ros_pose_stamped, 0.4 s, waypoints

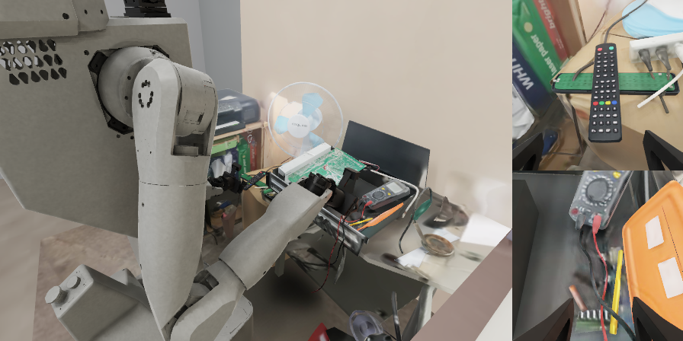R 448 -422 98, 74 -28 -62, -29 -95 9, 46. L 516 160 -103, 89 19 -41, 13 -98 -18, 80. Camera -240 -600 638, 64 55 -54, 65 -76 0
right_pose: {position: {x: 0.4476, y: -0.4223, z: 0.0976}, orientation: {x: 0.891, y: -0.114, z: 0.426, w: 0.105}}
right_gripper: {position: 0.0465}
left_pose: {position: {x: 0.5155, y: 0.1597, z: -0.1026}, orientation: {x: -0.838, y: -0.005, z: -0.533, w: 0.112}}
left_gripper: {position: 0.0800}

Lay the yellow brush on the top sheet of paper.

right_pose: {position: {x: 0.4729, y: -0.4489, z: 0.0545}, orientation: {x: 0.910, y: -0.165, z: 0.344, w: 0.161}}
right_gripper: {position: 0.0219}
left_pose: {position: {x: 0.5156, y: 0.1599, z: -0.1024}, orientation: {x: -0.838, y: -0.006, z: -0.534, w: 0.112}}
left_gripper: {position: 0.0813}
